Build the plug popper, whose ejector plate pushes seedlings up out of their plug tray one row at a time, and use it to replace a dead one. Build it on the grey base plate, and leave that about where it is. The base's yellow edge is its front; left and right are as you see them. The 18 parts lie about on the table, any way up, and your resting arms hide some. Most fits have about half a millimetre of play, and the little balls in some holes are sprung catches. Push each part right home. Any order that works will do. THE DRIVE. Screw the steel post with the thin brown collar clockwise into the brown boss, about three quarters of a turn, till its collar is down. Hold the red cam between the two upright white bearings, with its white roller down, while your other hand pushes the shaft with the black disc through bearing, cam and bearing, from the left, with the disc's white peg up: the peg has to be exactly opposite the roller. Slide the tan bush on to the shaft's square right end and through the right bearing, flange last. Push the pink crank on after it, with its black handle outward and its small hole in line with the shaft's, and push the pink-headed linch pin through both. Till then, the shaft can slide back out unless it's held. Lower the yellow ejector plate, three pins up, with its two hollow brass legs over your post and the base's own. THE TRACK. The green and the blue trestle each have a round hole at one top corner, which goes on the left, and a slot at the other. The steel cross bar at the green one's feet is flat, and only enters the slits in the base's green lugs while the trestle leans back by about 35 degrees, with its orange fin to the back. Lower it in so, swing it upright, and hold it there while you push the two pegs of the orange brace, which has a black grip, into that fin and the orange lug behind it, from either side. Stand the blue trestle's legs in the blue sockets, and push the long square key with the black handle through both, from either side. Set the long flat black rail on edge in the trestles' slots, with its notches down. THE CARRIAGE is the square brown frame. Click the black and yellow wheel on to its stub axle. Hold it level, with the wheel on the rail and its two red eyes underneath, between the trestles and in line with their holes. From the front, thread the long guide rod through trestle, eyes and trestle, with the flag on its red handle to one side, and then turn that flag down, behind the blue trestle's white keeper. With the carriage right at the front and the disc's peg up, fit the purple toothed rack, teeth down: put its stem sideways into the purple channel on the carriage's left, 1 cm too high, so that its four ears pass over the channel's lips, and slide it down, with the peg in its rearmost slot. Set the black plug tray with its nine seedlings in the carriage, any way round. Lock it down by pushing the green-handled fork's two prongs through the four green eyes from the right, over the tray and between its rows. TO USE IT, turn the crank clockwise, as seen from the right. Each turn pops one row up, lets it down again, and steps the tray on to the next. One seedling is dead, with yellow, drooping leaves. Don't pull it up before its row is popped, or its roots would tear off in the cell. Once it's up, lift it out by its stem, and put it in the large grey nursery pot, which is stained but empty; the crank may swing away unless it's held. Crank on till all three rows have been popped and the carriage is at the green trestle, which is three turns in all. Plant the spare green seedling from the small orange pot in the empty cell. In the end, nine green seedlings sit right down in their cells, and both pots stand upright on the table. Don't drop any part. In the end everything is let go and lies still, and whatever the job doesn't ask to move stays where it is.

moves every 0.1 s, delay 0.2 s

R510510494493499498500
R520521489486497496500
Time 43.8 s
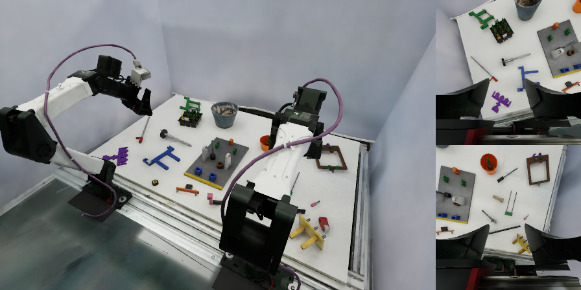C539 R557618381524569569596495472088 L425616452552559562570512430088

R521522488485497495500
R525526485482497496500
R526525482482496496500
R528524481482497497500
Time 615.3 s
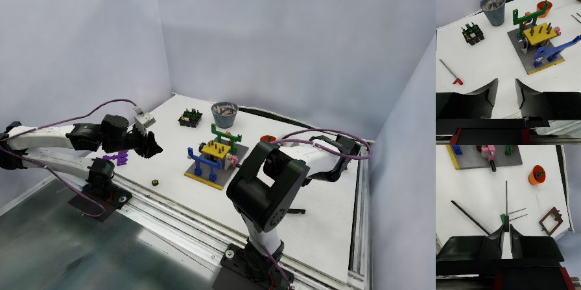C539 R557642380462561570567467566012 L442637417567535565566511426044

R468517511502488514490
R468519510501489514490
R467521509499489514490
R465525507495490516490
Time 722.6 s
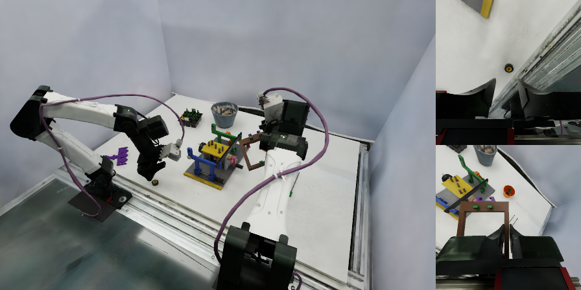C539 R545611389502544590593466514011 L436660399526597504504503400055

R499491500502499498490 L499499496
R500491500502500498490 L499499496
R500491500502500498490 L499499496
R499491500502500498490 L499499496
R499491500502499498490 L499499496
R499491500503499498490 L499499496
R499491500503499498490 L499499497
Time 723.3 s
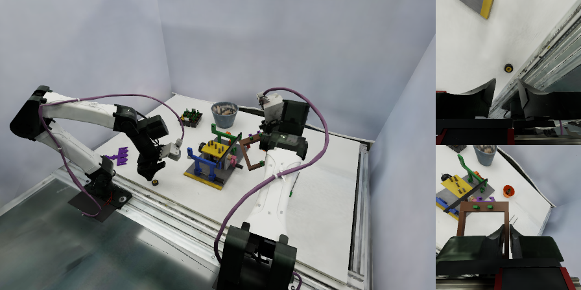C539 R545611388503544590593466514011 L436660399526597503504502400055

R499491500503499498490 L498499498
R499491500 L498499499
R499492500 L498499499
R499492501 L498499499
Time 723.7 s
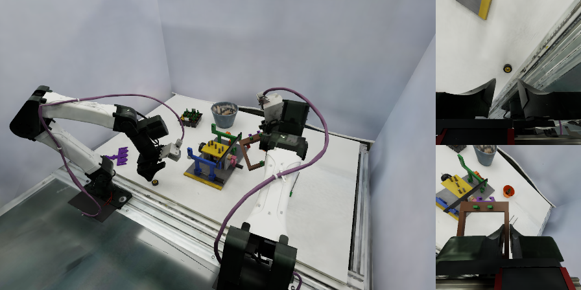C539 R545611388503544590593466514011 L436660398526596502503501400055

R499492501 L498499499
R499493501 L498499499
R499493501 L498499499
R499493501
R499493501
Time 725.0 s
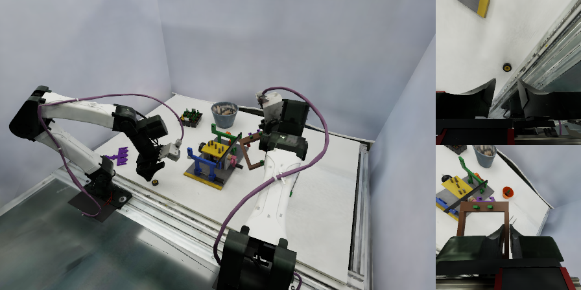C539 R545609388503542591592464514011 L435660398526597502503501400055

R500498502
R500498502
R500498501
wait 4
L507507501500500498500
L512514502501500496500
L512514502501500496500
L507521501500500499500
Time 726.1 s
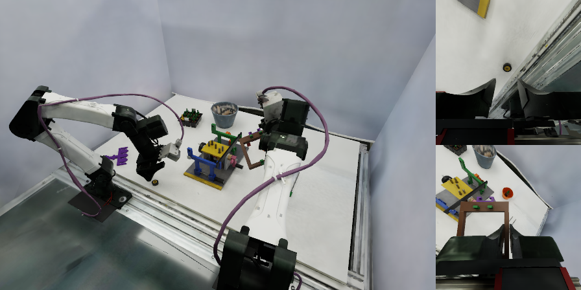C539 R545609388503541591592464514011 L436660398527596502503501400055

L501523500
L499522499
L498520499
L499517499
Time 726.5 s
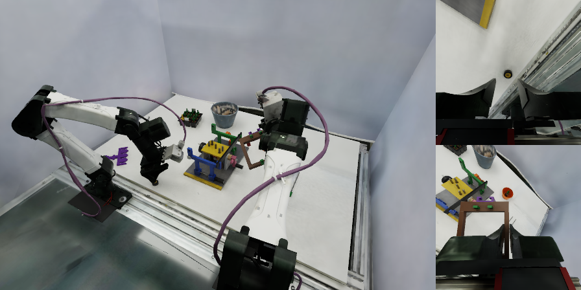C539 R545609388503541591592464514011 L439663398529596502503502400055

L499517499
L496518499500500503500
L494517498499500504500
L492517498499500505500
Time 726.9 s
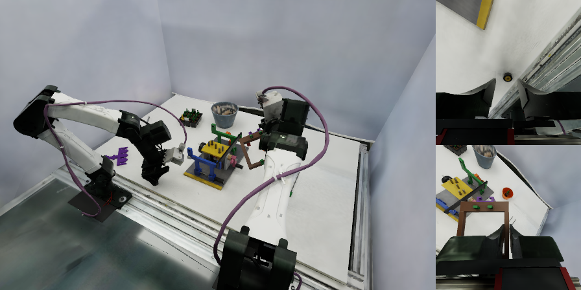C539 R545609388503541591592464514011 L439666398530595502503502400055

L492515499499500504500
L492513499500500503500
L493511499
L494510499
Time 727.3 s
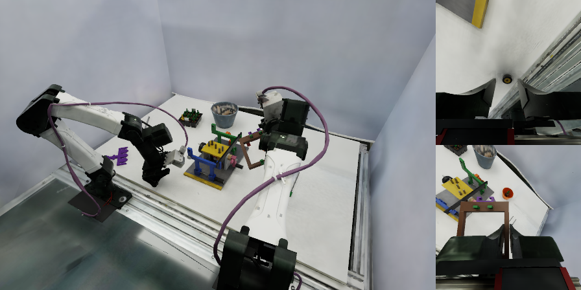C539 R544609388503541591592464514011 L439668398528596502502501400055

L494509499
L494509500
L493509500
L493509500
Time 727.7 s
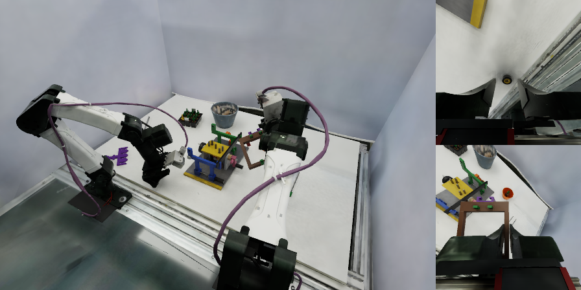C539 R544609389503541591592464514011 L439669398528596502502501400055

L493509500500499503500
L493509500500499503500
L493508500500499503500
L493508500
L493509500500500503500
L493509500500500503500
L493509500
L493509500500499503500
L493508500500499503500
L493508500
L495506500
L495506500
L495506500
L495506500
L495506500
L495505500
L497503501
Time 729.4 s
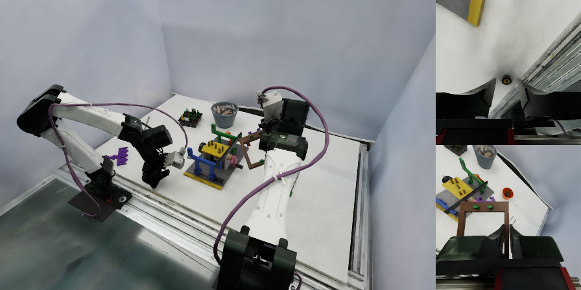C539 R544609389503541591592464514011 L438670398527596502502501400055

L499501501
hold
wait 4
L499500501500500500460
L500500501500500500460
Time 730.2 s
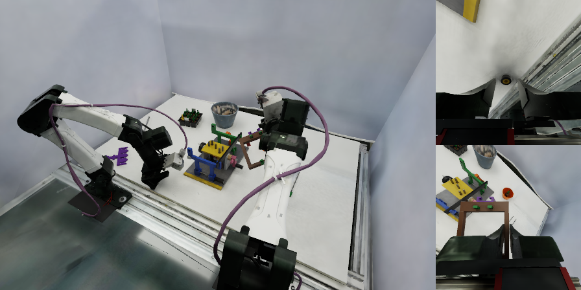C539 R544609389503541591592464514011 L437671397526597501503501400055

L500500501500500500460
L500500501500500500475
L500500501500500500476
L500500501500500500476
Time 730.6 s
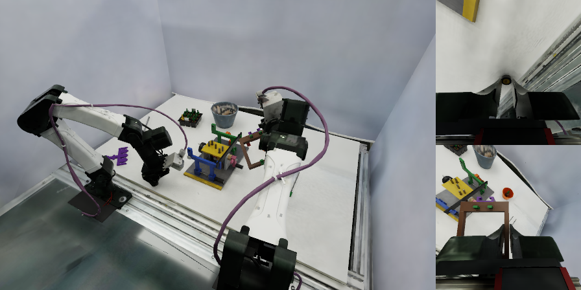C539 R544609389503541591592464514011 L437671397526597501503501400025

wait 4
R499501502498503505490 L491488499499502503490
R497502504496506510490 L482476497498503507490
R497502505494509514490 L474467495497504509490
R494502505493511517490 L478455502500502505490
R494504503491512518490 L480451507502500501490
R493506502491512518490 L482454510503499500490
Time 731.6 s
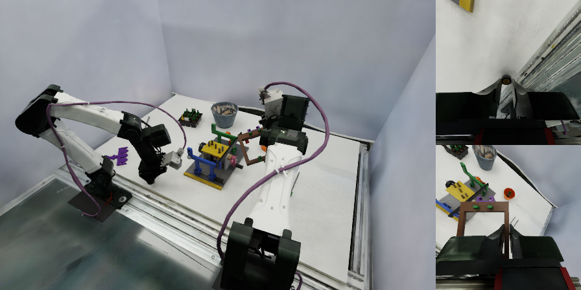C539 R544608391502543590595471512011 L434666397521598500501500400025

R492508503489513518490 L488455515508500501490
R491509504489514519490 L494457519513501503490
R491508503489513517490 L498463520514501503490
R491508504489515517490 L507464520516502503490
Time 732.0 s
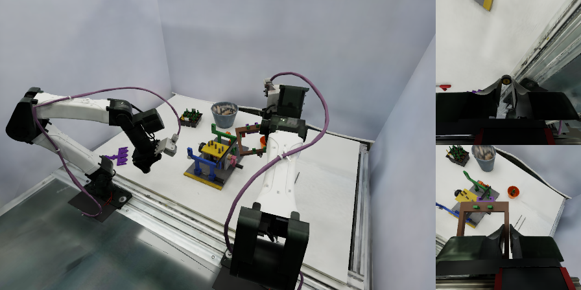C539 R541608394502549587599487505011 L432653400524597504502504400025

R491507504489516517490 L513466518518503504490
R491507504489515516490 L516468515517504504490
R490508505489515516490 L521465515519503502490
R490508505488516515490 L522464515519502501490
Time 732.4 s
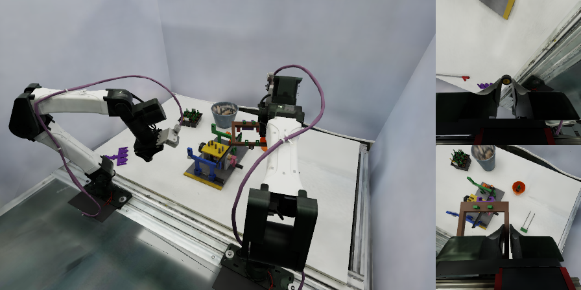C539 R537609398502556583600503496011 L436643405524596518499518402025

R489508504489516514490 L523463513519502501490
R488508505489517514490 L526462511519501499490
R488509504488518514490 L526462509520501498490
R489508505488517513490 L525462508520501498490
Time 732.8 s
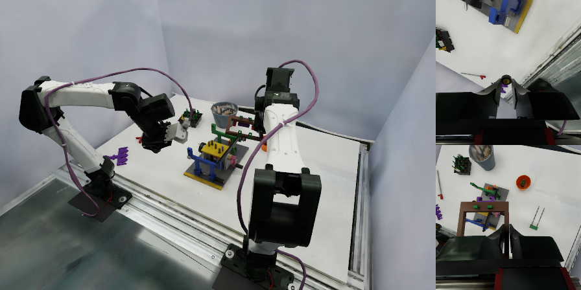C539 R534610402502563578597516484011 L445634408525592531493534406025

R488509506488518512490 L526460506520501497490
R488510505488519511490 L527459504520501496490
R487511504488519511490 L527459502520501495490
R485510508489517509490 L527459499520501494490
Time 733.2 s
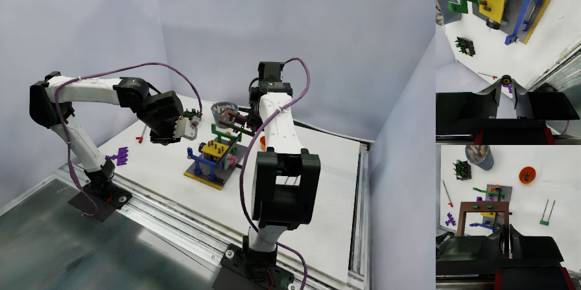C539 R529611406503569572592527470011 L455625408529585545489549414025

R484509511490514507490 L526458497520500493490
R482509513491512506490 L525458496520500493490
R489508504492509503490 L525457492520500491490
R497508495493507500490 L524457490520500491490
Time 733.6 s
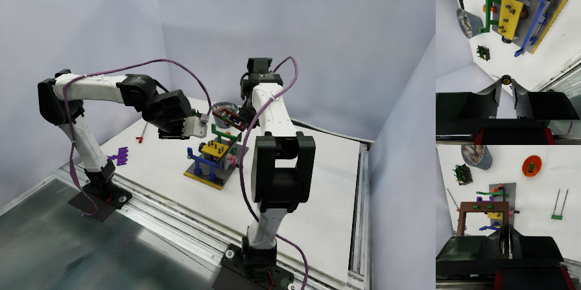C539 R523612412504575566584533458011 L465616405536575556488563423025

R504507487494505498490 L523457488520500490490
R505504487496504497490 L522457485519500489490
R504503489496503497490 L521458483518500488490
R504503489497503497490 L520457481518500488490
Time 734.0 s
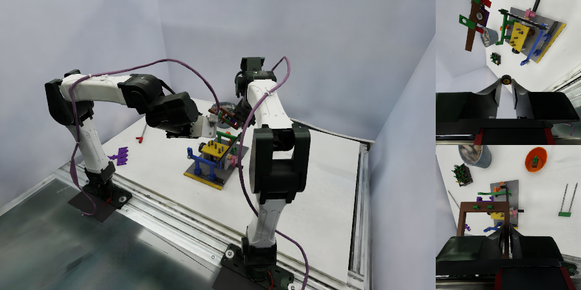C539 R520614414504577564581534453011 L475607399544563564490574434025

R504503489497503497490 L513465488514499490490
R504503489497502498490 L514469487511500490490
R503503489497502498490 L515472484509501489490
R503503489497502498490 L522470476508504487490
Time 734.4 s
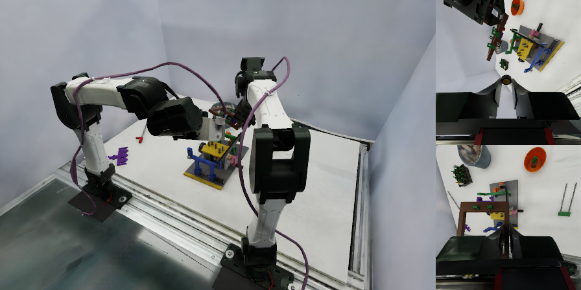C539 R520614414504577563581534453011 L482599391552551569494583444025

R503503489497502498490 L521473477507504488490
R503503489497502498490 L528482487507503490490
R503503489497502498490 L533488498506502491490
R503503489497502498490 L533491502505501492490
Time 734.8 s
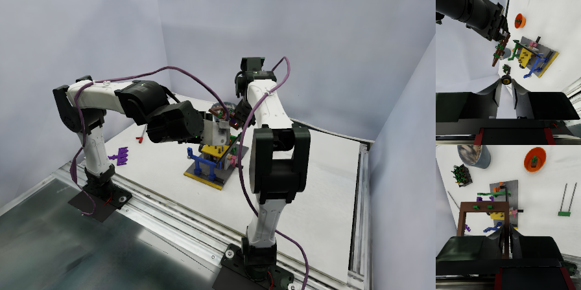C539 R520614414504577563581534453011 L488595384559543568497585448025

R503502490497501498490 L527497511505499495490
R501502493 L518501517504497497490
R501503495 L512504519504497499490
R501502497 L508504518503497500490
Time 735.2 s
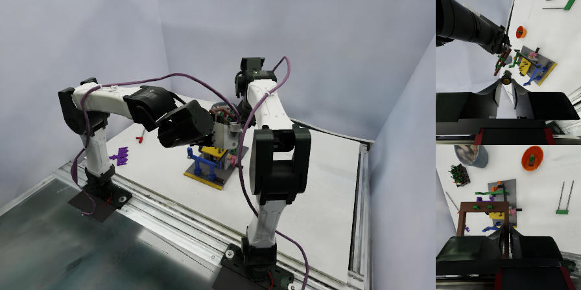C539 R521614413506578562581533451011 L497595383563539567500587450025

R500502497 L507502514502497500490
R500502497 L505501512
R500502498 L505502511
R500502498 L505503511501498500490
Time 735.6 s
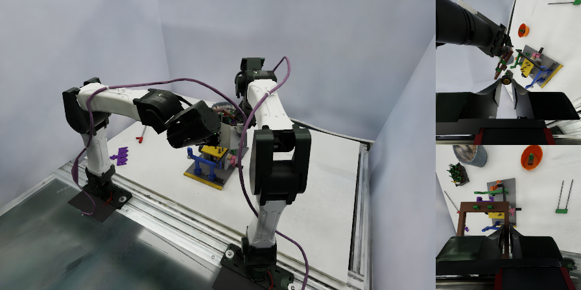C539 R521614412506579562581532451011 L499597387561538569500588452025

R500502498 L504502509
R501502498 L502498508
R501502498 L501497507502498499490
R500502498 L500497505
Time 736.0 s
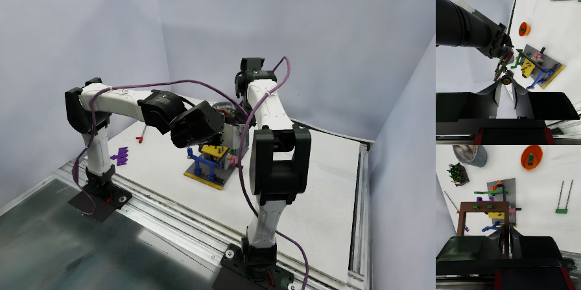C539 R521614412506579562581532451011 L500598389560538570500588453025

R500502498 L500497505
R500502498 L500497505
R500501498 L500497506
R501502498 L500497506501498499490
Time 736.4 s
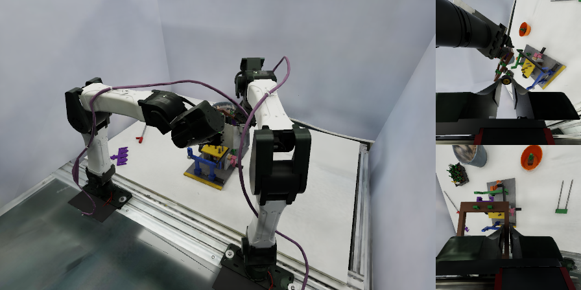C539 R521614412506579561581532451011 L501598390560538570500588453025

R501501498 L500497505
R501501498 L500497505501498499490
L500497505
L500497505
L500497505
L500497505
L500497505
L500497504
L499497502
L499496502
L499497501
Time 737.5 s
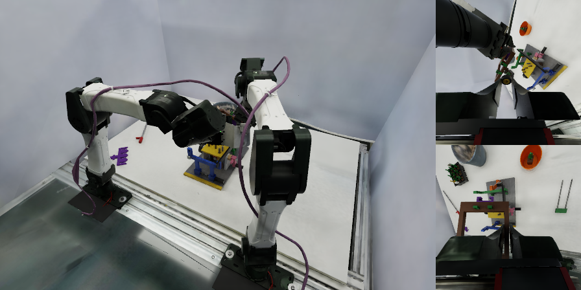C539 R521614412507579561581532450011 L501598391560538571500588453025

L499497501
L499496501
L499496501
L499497501
L499497501
L499497501
L499496501
L501497502
L502498503
L503498505
L503499506
L503500506
L503502505
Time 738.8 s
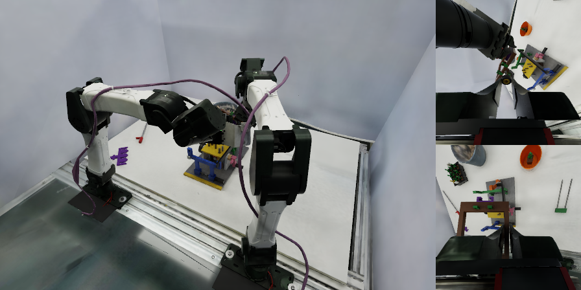C539 R521614411507579561581531450011 L501598391560537571501589454025

L502503505
L501504505501500501490
L500502503
hold
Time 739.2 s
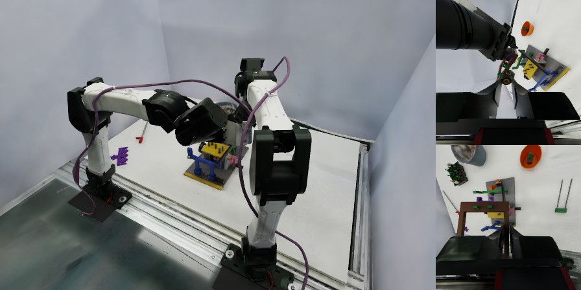C539 R521614411507579561581531450011 L502599393559536572501589454025

hold
hold
hold
hold
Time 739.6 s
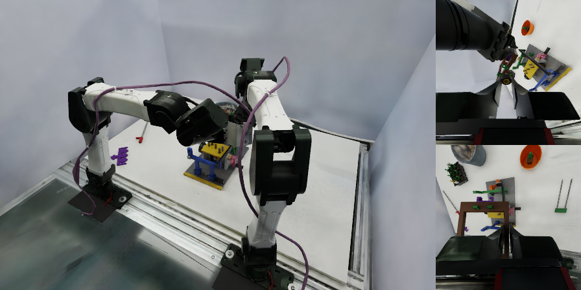C539 R521614411507579561581531450011 L502599393559536572500589455025

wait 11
L501499501
L502499502
L502500503
L502501504
L502502505
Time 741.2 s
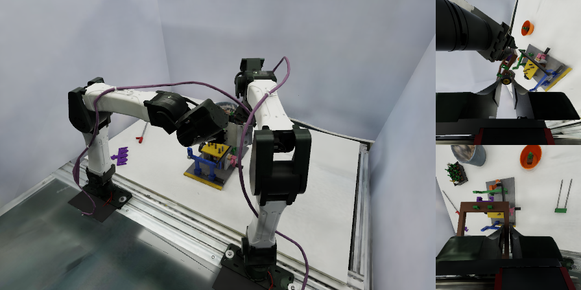C539 R521614411507579561581531450011 L502599394559536572500589455025

L501501505
L500500504
L500498502
L500497501
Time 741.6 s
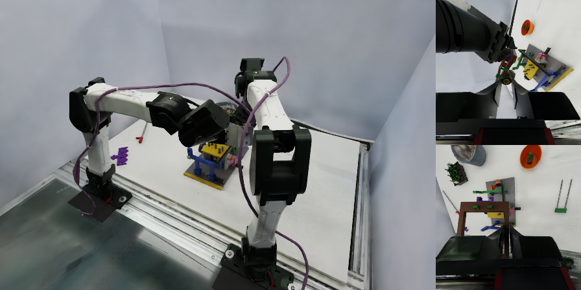C539 R521614411507579561581531450011 L503600395558536573500590455025

L500497501
L500497501
L500498501
L500497501
L500498501
L500497501
L500498501
L500498501
L500498501
L500498501
L500498501
L500498501
L501498502
L502499502
L502500503
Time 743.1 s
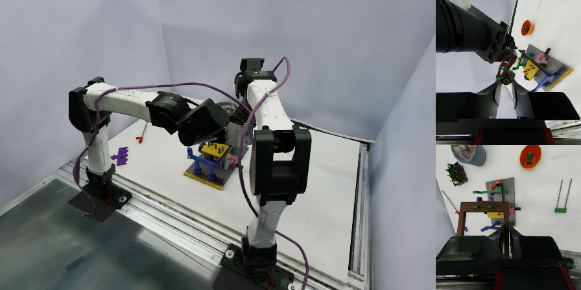C539 R521614411507579561581531450011 L503600395559536572500589455025

L501501503
L501501502
L501500502
hold
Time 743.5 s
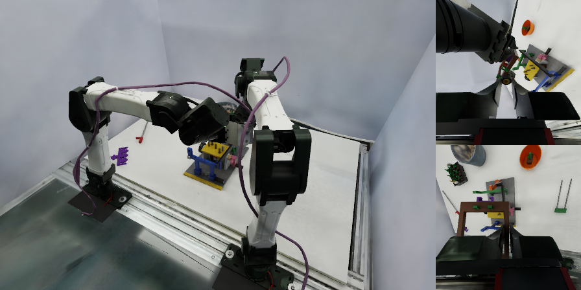C539 R521614411507579561581531450011 L503600396559537572500589455025

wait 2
L502500501
L504500503
L504501504
L505502506
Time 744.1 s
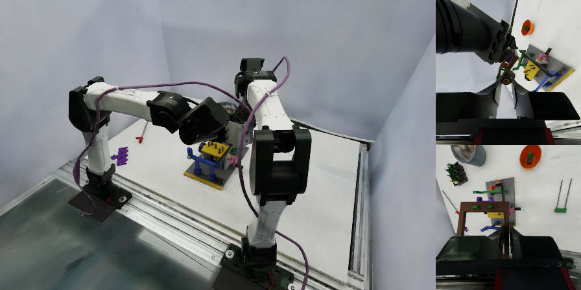C539 R521614411507579561581531450011 L503601396559537572500589455025

L504503507
L503503508
L502502505
L501501502
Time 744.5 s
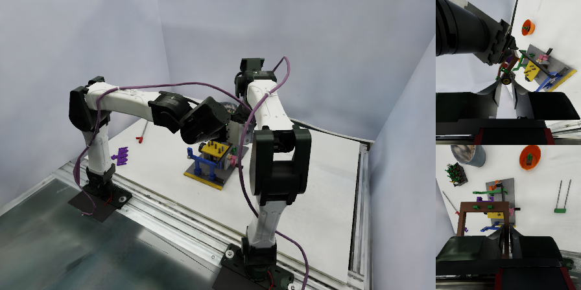C539 R521614411507579561581531450011 L504601398559537572500589455025

L501501502
L501501502
L501501502
L501501502
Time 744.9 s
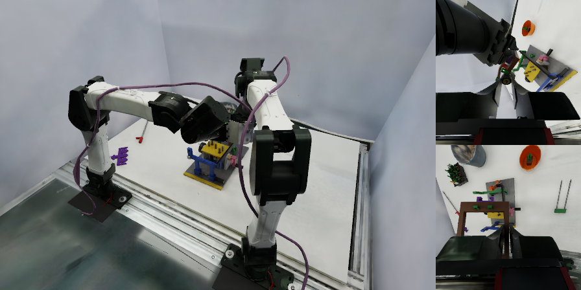C539 R521614412507579561581531450011 L504602399559537572500589455025

L501501502
L501501502
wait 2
L500499500
L500498498
L499498498500500500520
L499498498500500500520
L499498498500500500519
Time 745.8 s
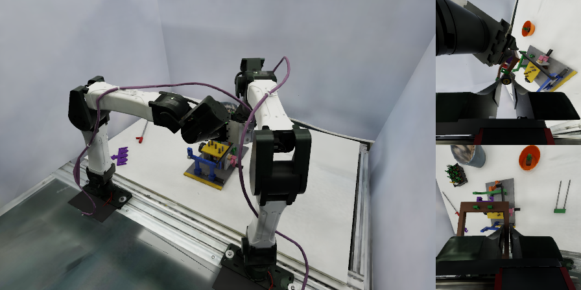C539 R522614412508579561581531450011 L504602399559536572500589455025

L500499497
L500499496
L500498496
L500499496
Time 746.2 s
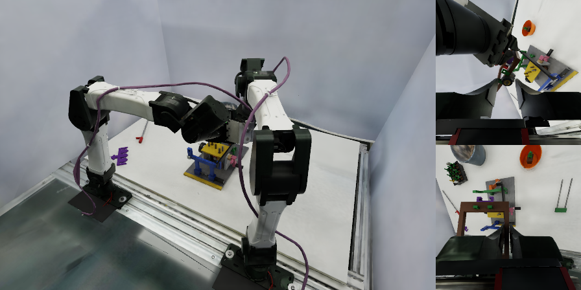C539 R521615411506579561581531450011 L504602399559536572500589455044

L499499496
L500499496
L500499496
L499499496
L499499496
L499499496
L499499496
L499499496
L499499496
L499499496
L499499497
L499499498
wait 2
L499499499
hold
L500498499
L500498499
L500498499
L501499498
hold
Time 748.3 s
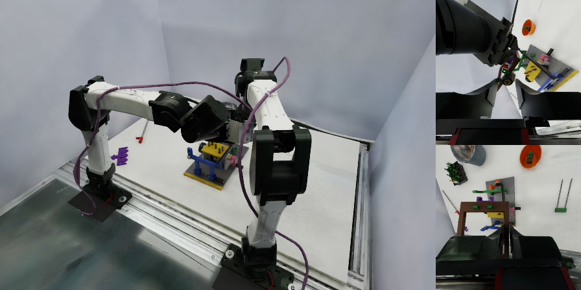C539 R521615411506579561581531450011 L504601399559537572500589455044

hold
L493501499
L484502500498500499500
L472508499495500501500
L463514498492501503500
L462507493486501501500
L464501488481501499500
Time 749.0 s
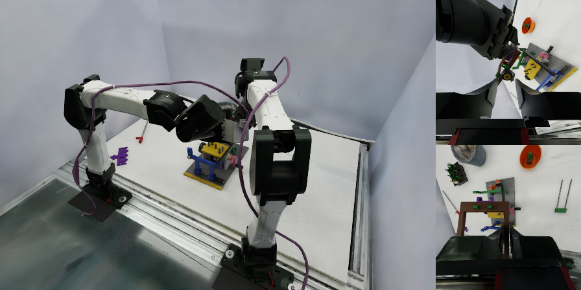C539 R521614411507579561581531450011 L499601399559538572501588453044

L466498494477498498500
L466497502475494498500
L465501516476489499500
L464507527477485501500
